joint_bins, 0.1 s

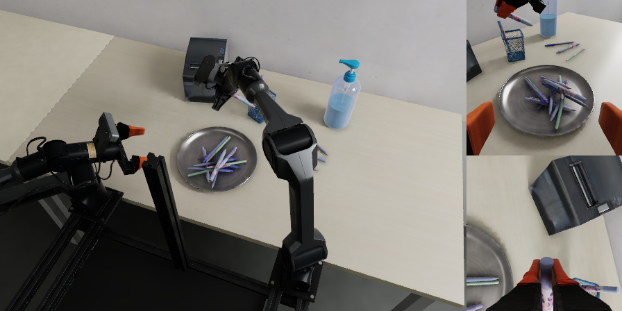R joints 32 113 -98 4 42 -47, 389 59 216, 46 46 -75, 88 -14 46, 10. L joints -45 6 -6 0 23 0, 127 177 193, 68 -66 -31, -70 -71 -3, 98. Camera -398 -278 1019, 56 21 -80, 36 -93 0

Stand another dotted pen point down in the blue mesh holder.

122 130 127 128 112 145 0 128 128 128 128 128 128 255
